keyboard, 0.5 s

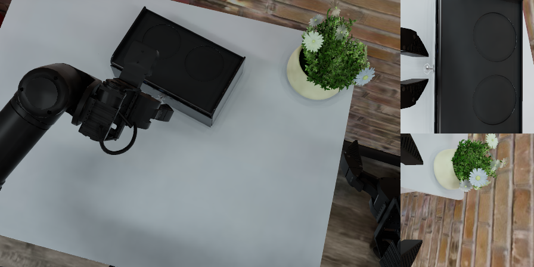R 340 880 229, 10 57 82, 99 2 -13, 108. L -95 971 335, 17 93 33, 87 1 -49, 36. Camera 1010, 0 96 27, 100 0 0

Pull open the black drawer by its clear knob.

L> f4 w3 x36
